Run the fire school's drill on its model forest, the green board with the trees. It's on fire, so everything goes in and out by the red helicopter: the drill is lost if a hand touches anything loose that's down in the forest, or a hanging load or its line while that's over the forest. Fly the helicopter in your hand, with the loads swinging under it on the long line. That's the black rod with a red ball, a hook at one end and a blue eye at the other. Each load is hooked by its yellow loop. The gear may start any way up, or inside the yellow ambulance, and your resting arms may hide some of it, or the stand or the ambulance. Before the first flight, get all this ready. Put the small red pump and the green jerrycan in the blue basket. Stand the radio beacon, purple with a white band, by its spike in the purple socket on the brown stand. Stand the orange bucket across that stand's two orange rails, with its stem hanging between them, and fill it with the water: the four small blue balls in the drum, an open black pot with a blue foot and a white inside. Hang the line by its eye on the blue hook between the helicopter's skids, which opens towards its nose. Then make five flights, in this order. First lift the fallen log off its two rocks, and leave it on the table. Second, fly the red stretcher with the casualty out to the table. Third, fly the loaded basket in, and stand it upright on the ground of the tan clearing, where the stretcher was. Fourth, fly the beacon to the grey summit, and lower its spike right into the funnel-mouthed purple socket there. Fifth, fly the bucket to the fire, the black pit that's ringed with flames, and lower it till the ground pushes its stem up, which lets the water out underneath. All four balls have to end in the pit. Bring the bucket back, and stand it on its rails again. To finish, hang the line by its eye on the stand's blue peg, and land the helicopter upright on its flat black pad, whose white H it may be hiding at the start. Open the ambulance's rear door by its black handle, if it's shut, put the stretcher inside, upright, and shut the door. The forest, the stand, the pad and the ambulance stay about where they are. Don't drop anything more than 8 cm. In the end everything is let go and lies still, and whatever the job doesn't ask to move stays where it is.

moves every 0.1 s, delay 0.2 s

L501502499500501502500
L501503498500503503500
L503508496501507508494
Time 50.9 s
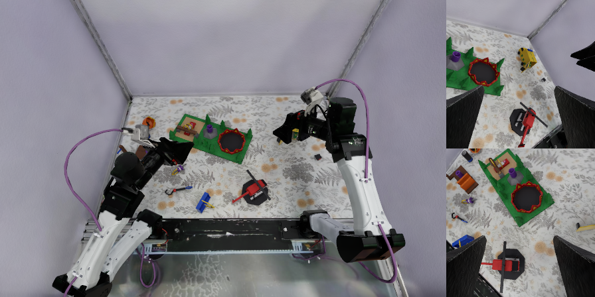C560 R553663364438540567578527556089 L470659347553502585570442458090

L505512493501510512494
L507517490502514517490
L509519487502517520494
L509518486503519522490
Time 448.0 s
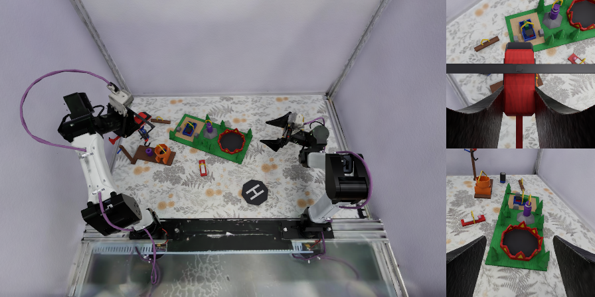C560 R542690379406490531533487594088 L420670372546555570580509441034

L505520492495508491490
L506520495495507491490
L509518497495507491490
L509516497495506490490
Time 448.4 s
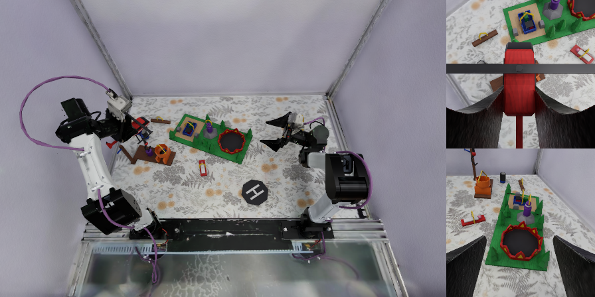C560 R542690379406490531533487594088 L418674371548556568578509438034

L510516499496505490490
L511515500496505490490
L511513501497504491490
L511509502498504491490
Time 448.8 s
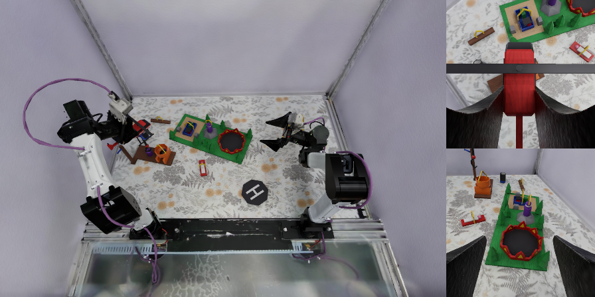C560 R542690379406490531533487594088 L418677370549557566577508436034

L511508502498504491490
L512506501497504491490
L513505500497504491490
L512505499497504491490
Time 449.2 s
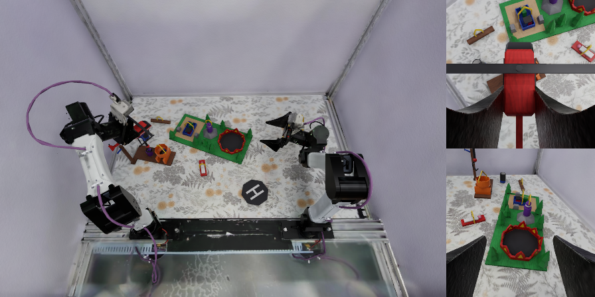C560 R542690379406490531533487594088 L418680372549557566577508436034

L511505498497503491490
L511506498496503491490
L511505497496503491490
L511504497496503491490
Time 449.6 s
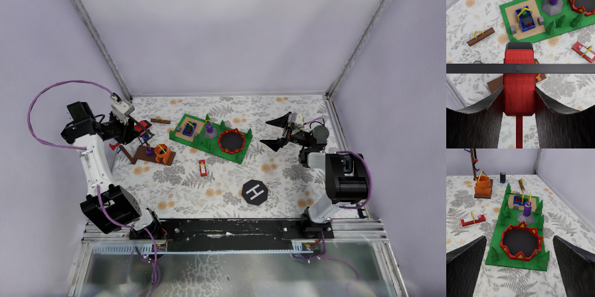C560 R542690379406490531533487594088 L418680372549556566577508436034

L511504497496504491490
L511504497497504491490
L511504497497504491490
L511504497497504491490
L511504497497504491490
L511504497496504491490
L510504497496503492490
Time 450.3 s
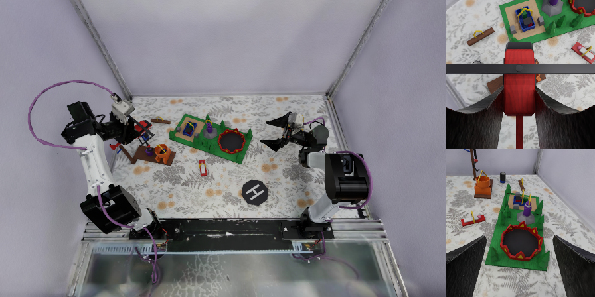C560 R542690379406490531533487594088 L419680372550556566577508436034

L508505496496503493490
L507503496497502494490
L508503496497502494490
L507503496497502495490
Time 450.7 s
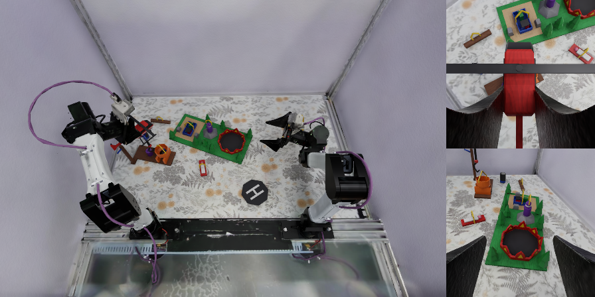C560 R542690379406490531533487594088 L419680372552555566576505435034

L507503496497502495490
L507503496497502495490
L507503496497502495490
L507503496497502495490
L507503496497502495490
L507503496497502495490
L506503496497502495490
L504503497497501496490
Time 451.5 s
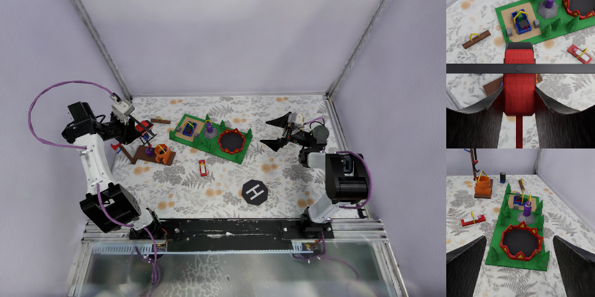C560 R542690379406490531533487594088 L420680372553554565576504435034

L502502499498501498490
hold
hold
hold
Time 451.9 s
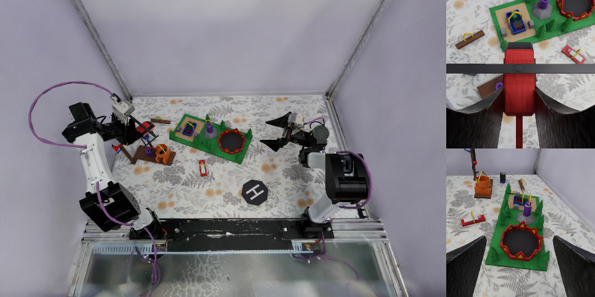C560 R542690379406490531533487594088 L421681371555554563575500434034

hold
hold
hold
L500498500
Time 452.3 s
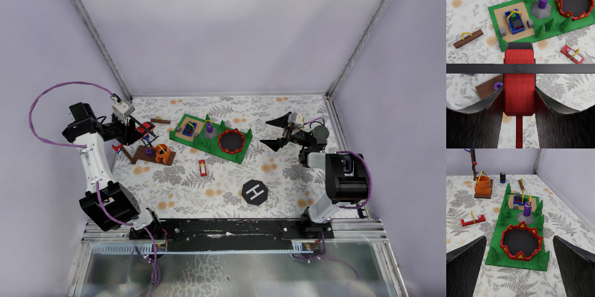C560 R542690379406490531533487594088 L421682371556555563575499434034

L500497500
L500497501
L500497501
L501498502
L502498503
L504499505
L505500507
L506501510
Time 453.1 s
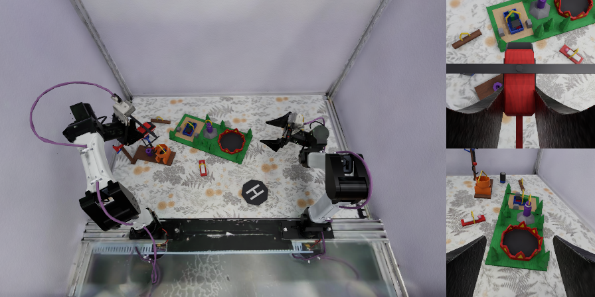C560 R542690379406490531533487594088 L422682371556555562574499433034

L505502512
L504504513501497501490
L502506512500496501490
L500506511500496502490
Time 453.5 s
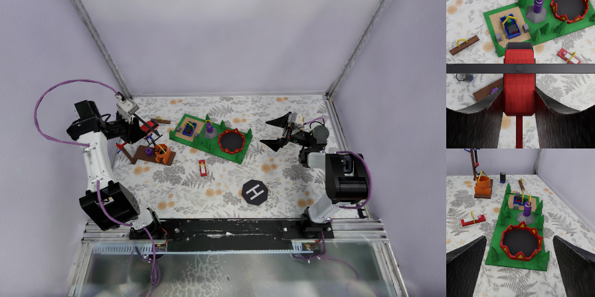C560 R542690379406490531533487594088 L426681373558553561573499431034

L499506511500496502490
L498506511500496503490
L496507510500496503490
L495507509500495503490
